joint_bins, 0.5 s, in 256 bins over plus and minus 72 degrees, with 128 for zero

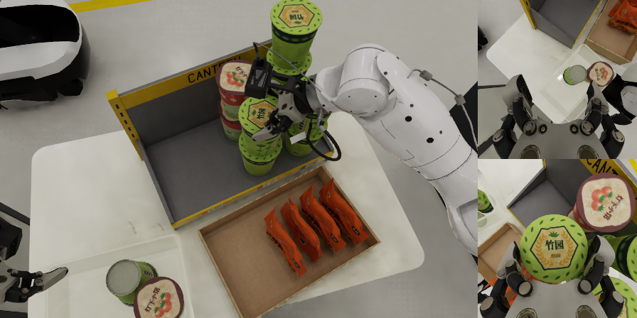R joints -23 -58 39 -77 -19 -25 66, 583 -98 290, 36 61 -71, 86 -51 -1, 115. L joints 117 -12 -128 -109 -2 -36 -61, 409 356 298, 47 -53 -70, -75 -66 0, 103. Camera 196 63 897, 44 -13 -89, -28 -96 0

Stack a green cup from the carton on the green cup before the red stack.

128 128 128 128 128 128 128 255 128 128 128 128 128 128 128 209
